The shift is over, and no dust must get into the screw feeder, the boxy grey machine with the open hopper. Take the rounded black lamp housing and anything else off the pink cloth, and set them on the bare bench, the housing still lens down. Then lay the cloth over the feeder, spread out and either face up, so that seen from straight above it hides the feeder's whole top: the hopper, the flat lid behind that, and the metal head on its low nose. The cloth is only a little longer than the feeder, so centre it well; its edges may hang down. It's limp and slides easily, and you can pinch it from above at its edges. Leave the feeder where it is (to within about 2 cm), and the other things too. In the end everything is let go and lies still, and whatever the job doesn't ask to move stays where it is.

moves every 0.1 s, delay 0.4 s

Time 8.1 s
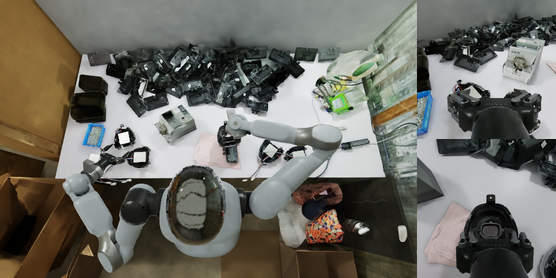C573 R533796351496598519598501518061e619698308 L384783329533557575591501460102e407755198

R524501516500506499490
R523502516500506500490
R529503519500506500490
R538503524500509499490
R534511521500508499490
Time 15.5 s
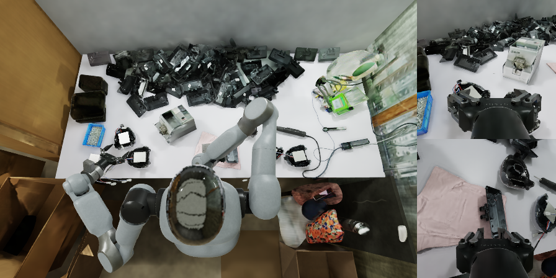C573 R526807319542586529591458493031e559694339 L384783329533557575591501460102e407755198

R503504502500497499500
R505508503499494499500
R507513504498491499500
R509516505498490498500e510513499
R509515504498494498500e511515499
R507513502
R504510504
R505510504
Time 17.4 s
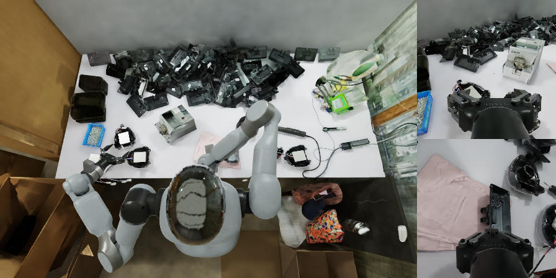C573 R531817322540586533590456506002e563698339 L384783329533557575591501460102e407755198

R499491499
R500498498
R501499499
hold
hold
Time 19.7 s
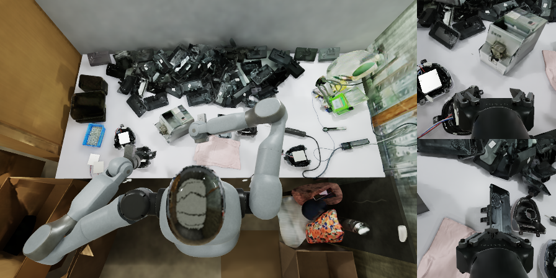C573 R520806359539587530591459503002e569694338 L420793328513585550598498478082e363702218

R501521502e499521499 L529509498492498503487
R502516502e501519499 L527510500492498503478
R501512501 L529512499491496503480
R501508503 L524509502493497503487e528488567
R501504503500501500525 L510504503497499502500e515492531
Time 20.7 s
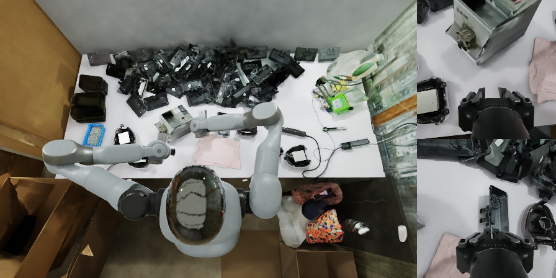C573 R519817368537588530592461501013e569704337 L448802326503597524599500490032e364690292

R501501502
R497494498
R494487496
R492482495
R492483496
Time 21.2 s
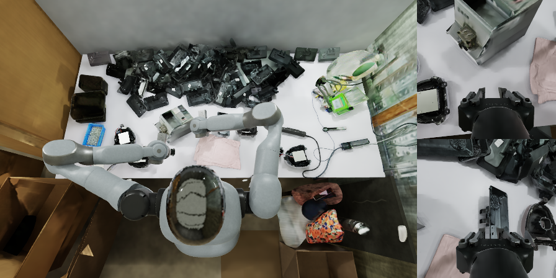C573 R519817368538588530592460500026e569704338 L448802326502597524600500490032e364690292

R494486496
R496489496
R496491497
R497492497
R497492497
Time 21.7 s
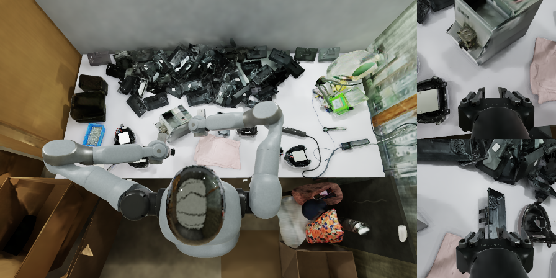C573 R518812367538587530592460499026e569701338 L447802326502597524600500490032e364690292

R497493497
R497493498
R498493498
R498495498
R499497498
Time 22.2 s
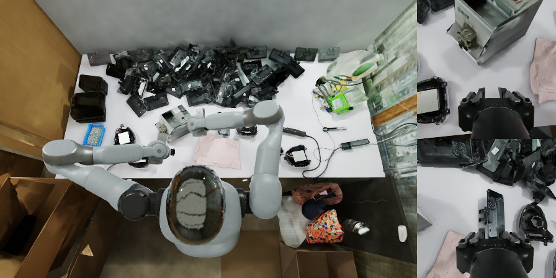C573 R517808367538588530592460499026e569699338 L447802326502597524600500490032e364690292

R499498498
R499499498
R499499498
R499499498
R499499498
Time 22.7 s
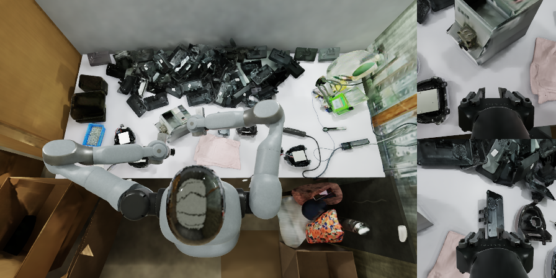C573 R517807366538588530592460499026e569698338 L447802326502597524600500490032e364690292

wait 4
R508497494500500502500 L510501505
R515494488499501505500 L520502510
R522494484499502507500 L528503516
R525494482500502508500 L530505518
R524495481500501508500 L529505518
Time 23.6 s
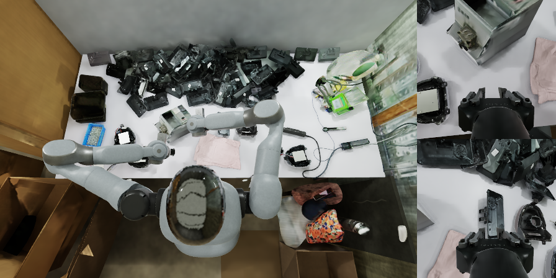C573 R517806365537588530592461500026e571698337 L448802326502597524600500490032e366690294

R525499479499501508500 L528507518
R527503478499502508500e542491476 L529508519
R529505478499502508500e542492472 L530508519e534499529
R519502486500501505500 L519505513e523495518
R518507485499501505500 L518506515
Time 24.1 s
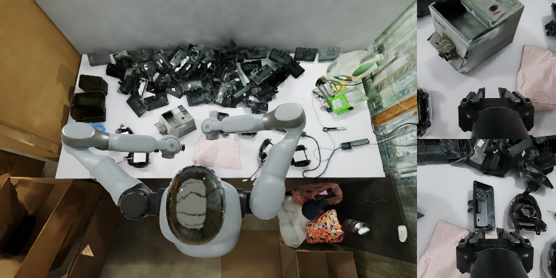C573 R528804358526592528596473497026e590694331 L462804334502597524599500490032e378691311

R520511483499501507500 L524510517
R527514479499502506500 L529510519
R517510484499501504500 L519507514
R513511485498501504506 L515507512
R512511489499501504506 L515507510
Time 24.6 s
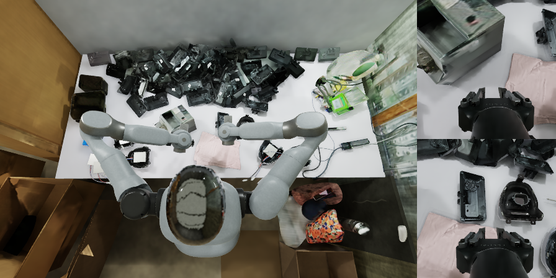C573 R539806350515595527599486494026e607692319 L474808341502597524599501490032e391691323

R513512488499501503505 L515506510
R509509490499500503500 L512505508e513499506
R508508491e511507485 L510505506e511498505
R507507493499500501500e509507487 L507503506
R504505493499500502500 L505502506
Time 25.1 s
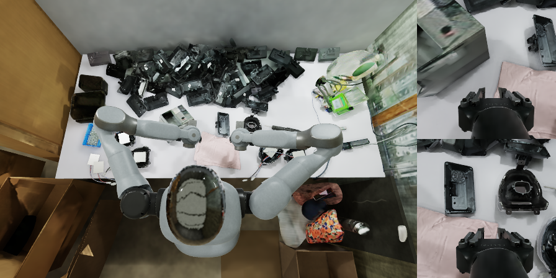C573 R547810345508596526599494492031e619694308 L483812348502597524600501490032e401695329

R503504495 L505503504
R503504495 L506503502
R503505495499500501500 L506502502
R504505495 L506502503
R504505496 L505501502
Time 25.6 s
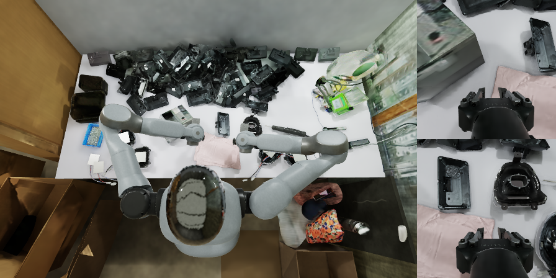C573 R550813342505597525600497491032e624696302 L487814351502597525600501490032e406695332

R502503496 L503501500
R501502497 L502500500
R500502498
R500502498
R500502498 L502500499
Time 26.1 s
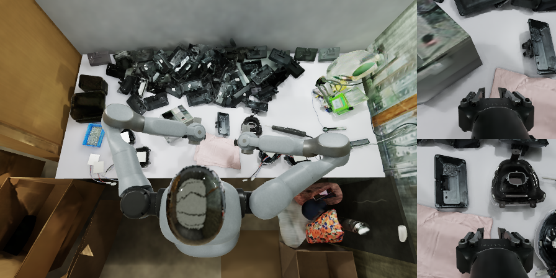C573 R552814341504597525600499491032e625696300 L489815352502597525600501490032e408696333

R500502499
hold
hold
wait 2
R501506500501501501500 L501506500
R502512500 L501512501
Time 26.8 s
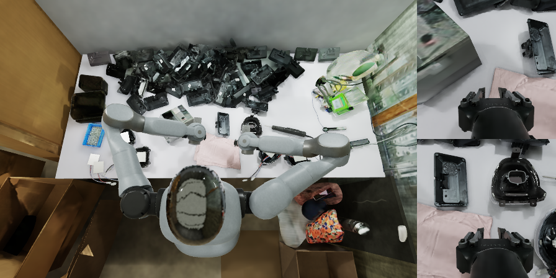C573 R552815340503597524600499491032e625697299 L489815352502597524600500490032e408696333

R504515499 L500514502
R505513502 L499512502
R503512502 L499510502501500500500
R503511502 L499510502e506497502
R503510502 L499510502e508496503
R504510503e501507498 L499509504
R504510503e501508498 L498509505
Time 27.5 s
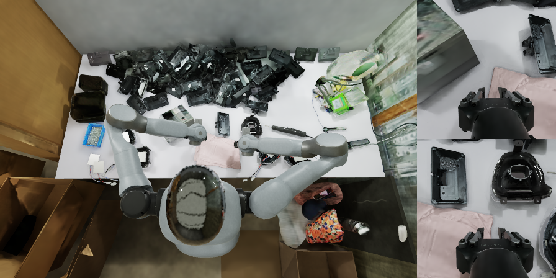C573 R552820340502597525600500491032e625699300 L490820353503597524599500490032e410699333

R503508503500501501500 L498509502
R503505503 L498505501
R503502503 L498503500e503496501
R503500502 L498502499e502496501
R503500502 L498501499
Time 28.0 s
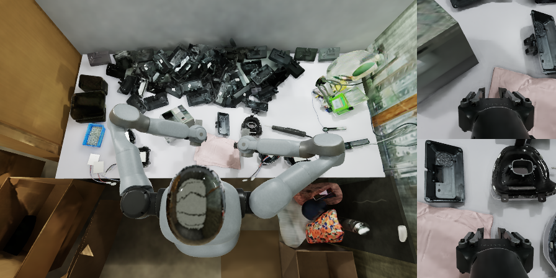C573 R552825340502597525600500491032e624702301 L490824353503597525599500490032e412699334

R503499502500501499468 L498501499500500500468
R503499502500501499468 L498501499500500500468
R504500500500501499479 L495501499500500501480
R502501500500501500492 L497502498500500500489
R502501500500501500492 L497502498500500500489
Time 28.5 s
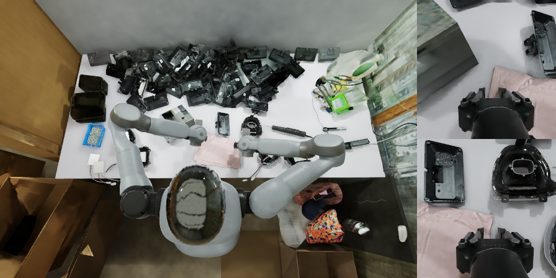C573 R552825340501597525600501491027e625702300 L491825354503597525599499490026e413699335

R502500500500501500492 L497501498499500500489
L498501499
R501501500
hold
R500501501
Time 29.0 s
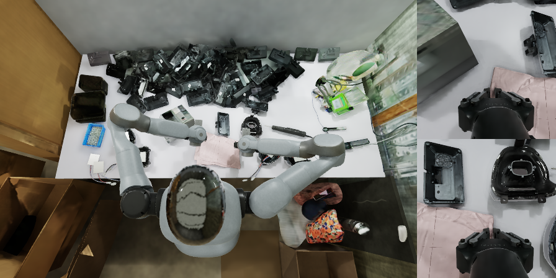C573 R552825340502597525600500491009e625702300 L491825354504597525599499490011e413698334

R500500500 L500500500
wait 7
R500489500 L499489500
R500479500 L498478500
R492464502501497500492 L491464499502497500490
R485456504501494500492 L483457496502495500490
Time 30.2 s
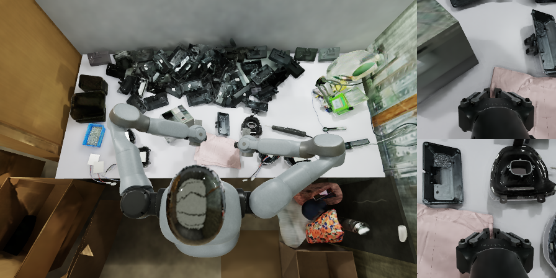C573 R553825340502597525600500490009e625702300 L490825353503597525599499490011e412698334

R478453506502492500492e502491497 L476454491502493500490
R476453507503491500492e500493500 L473453490503492500490e461487480
R472455507502491501492 L470455488502491500490e459493477
R471456509502490500492 L469457487502490500490
R467460514503487499492 L466460488503489500490
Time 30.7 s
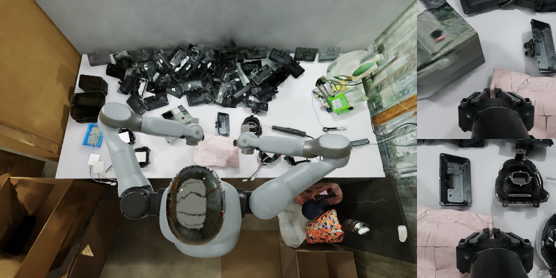C573 R549811341501597525600500495009e626697299 L486811350503597524600499495011e405691331

R463464516503486499492 L462463487503488501490
R465473516502487500492e483495522 L465473487502488501490e468500472
R471480519503489500492e484499519 L471480490503489500490e473505475
R473485516502490500492 L474485491502490500490
R472487516501490500492 L473485492502490501490
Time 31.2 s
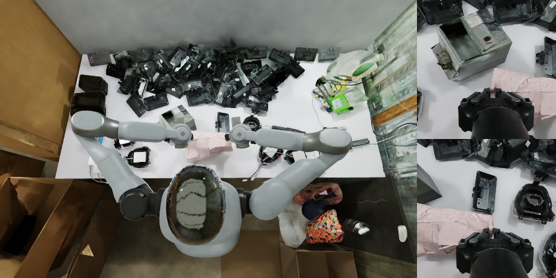C573 R535792344496596527599501511009e622692303 L471792344499596527599499511011e388684320

R470487519502490500492 L473486493502489501490
R470488519502490500492 L473488492502489500490
R471489520502491500492 L474489497502490500490
R472489523502492500492 L475490501502491501490
R472489524502492500492 L475490503502491501490
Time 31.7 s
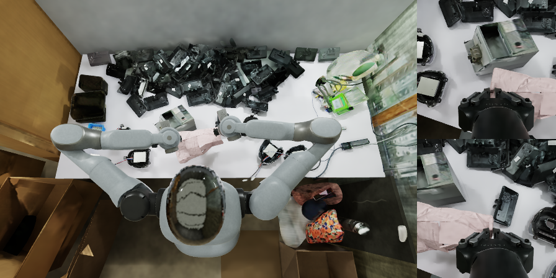C573 R517782350489596527594501533009e612689315 L454782337491596528595499532011e374684305

R474491528502494500492 L477491509501493501490
R476493531502495500492 L478493516501495501490
R477493532502496500492 L478494520502495501490
R479495533502497500492e475488513 L478496524502495501490
R480498534e475486512 L479497527502497501490
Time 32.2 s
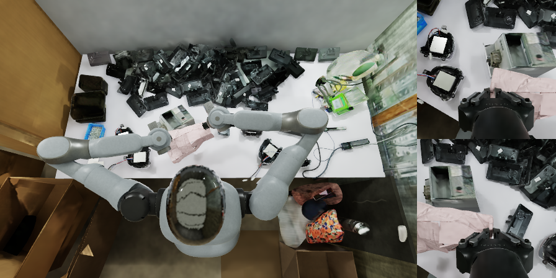C573 R501778359484595527588501548009e600686324 L442778335486595528588499547011e366684294

R485498534502499500492 L481497529502497500490
R485501534 L481501529501497500490e499496497
R484505534e474495510 L481504531e500495499
R486505529501500500492e475490508 L482504527502498501490
R490506528 L484505526
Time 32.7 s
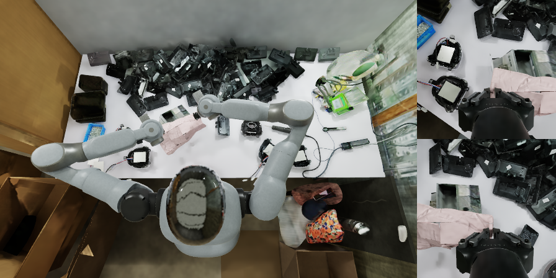C573 R489776372482594527584501554009e588683331 L432776345483595528586500552011e363686288

R491508526 L486508523
R491509522 L486509521
R495507517e484491503 L490506515
R497506513e485487502 L493505511
R499505513 L495506510
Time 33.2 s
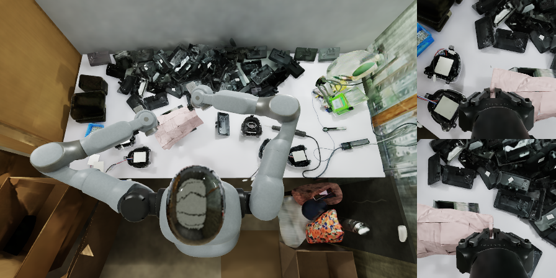C573 R480779385480594528584501555009e577682335 L424779357483594529584499553011e363685287

R499505512 L495506509
R499504510 L495504508
R500504508e492492500 L496503507
R500503507e491489500 L496503506
R501501508 L497502505
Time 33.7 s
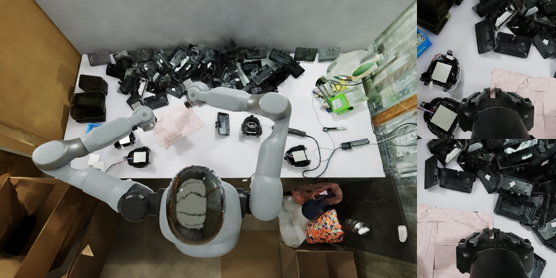C573 R476783391480594528584501555009e569681337 L420784363483594529584499554011e363686288

R501501508 L497502506
R501502507 L497502506
R501502505 L497501505
R502501504e496493499 L498500503
R503500503e497492499 L498499503
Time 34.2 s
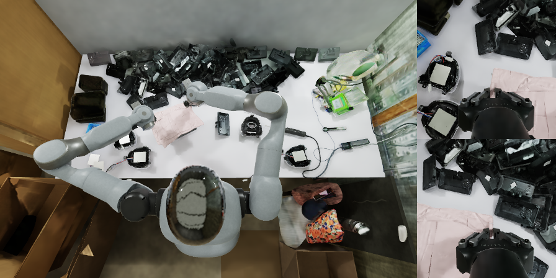C573 R475786393481594527584501555009e565680337 L418786365483594529584499554011e363686289

R503498504 L499498502
R503497504 L499498502
R503498503 L499498503
R503498503 L499498502
R502499503 L499499501
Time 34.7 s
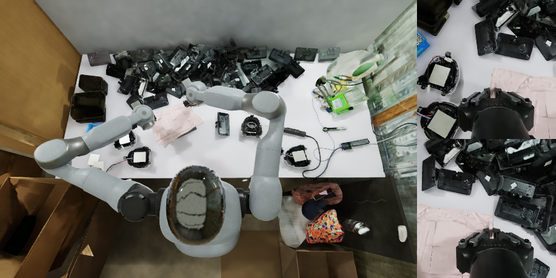C573 R474787394480594527584502555009e563680337 L418787366483594529584499554011e363686289

R502499502
R502500501
R502500501
hold
hold
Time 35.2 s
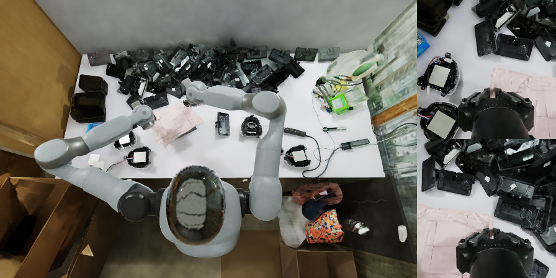C573 R474786394480594528584501554009e564679337 L418787366483594529584499554011e364686289

R502500500501499500492 L500500500500502501490
R502500499501498500492 L500500499500503501490
R502501497500497500492 L500500498500503500490
R501502496 L500501497500503500490
R501502496e497493499 L500501497
R501502497e497493499 L500501498
R500501498
R500501497 L499501498
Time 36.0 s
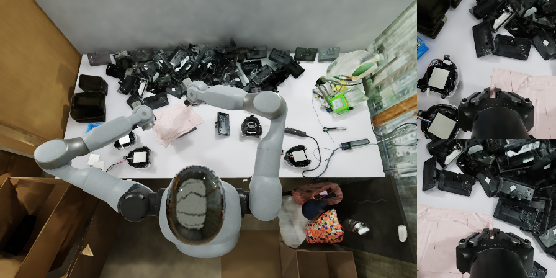C573 R475786395479594528583501556009e564679337 L418786366483594531586499551011e363686289

R500501497 L499501498
R500501497 L499501499
R500501497 L499501499
R500501497 L499501499
R499502497500498499493 L499501499
R499501498 L499501499499502500490
R498501498500498500493
R498500498500497500493 L500500500500502500490
R499500498e497494499
